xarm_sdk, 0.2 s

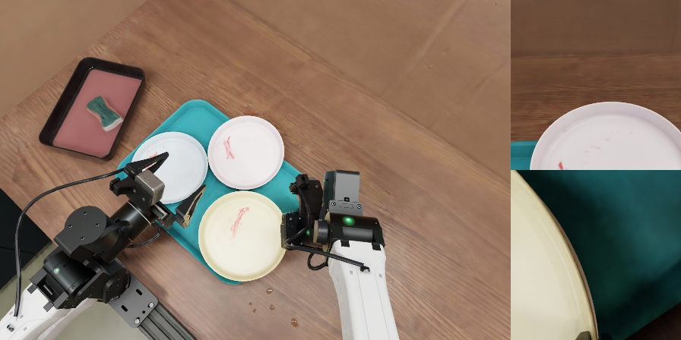R 312 45 77, -10 46 -88, 69 -61 -39, 3. L 243 249 181, 100 0 -10, -1 -100 -4, 94. Camera 167 7 761, 27 23 -93, 65 -76 0
right.set_servo_cartesian([311.5, 45.3, 77.2, -156.2, -15.0, 42.4])
right.set_gripper_position(31)
left.set_servo_cartesian([242.6, 248.8, 181.5, -159.7, -83.9, -20.5])
left.set_gripper_position(850)

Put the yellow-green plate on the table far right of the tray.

right.set_servo_cartesian([315.5, -1.2, 83.8, -156.6, -15.1, 33.9])
right.set_gripper_position(0)
left.set_servo_cartesian([242.6, 248.8, 181.8, -159.4, -83.9, -20.8])
